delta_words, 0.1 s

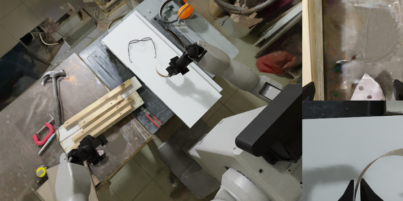R 106 1053 349, -49 81 -33, -63 -6 78, 8. L -262 1045 -30, 26 94 21, 59 1 -81, 88. Camera 1152, 0 98 19, 100 0 0

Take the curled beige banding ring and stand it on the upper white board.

R right 4 down 18 away 6 tipnear 4 cw 1 tipright 1 close 8 L left 19 down 9 near 25 cw 5 open 2
